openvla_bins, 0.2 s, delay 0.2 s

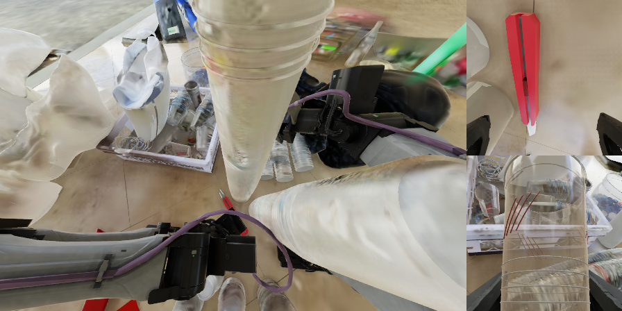R 92 -107 380, -77 -22 59, 38 -91 15, 56. L -23 226 422, 18 22 96, -78 63 0, 78. Camera 557, -4 -47 -88

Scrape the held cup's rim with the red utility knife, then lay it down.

128 128 128 128 128 128 156 135 134 144 135 121 131 127
